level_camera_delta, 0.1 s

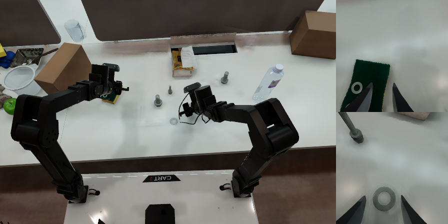R 92 803 499, -26 76 60, 92 0 40, 49. L -257 761 578, 11 76 63, 98 1 -18, 27. Camera 832, -2 87 50, 100 2 0

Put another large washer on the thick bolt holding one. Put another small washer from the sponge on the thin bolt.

R500500500500500500501 L477500503504497499500
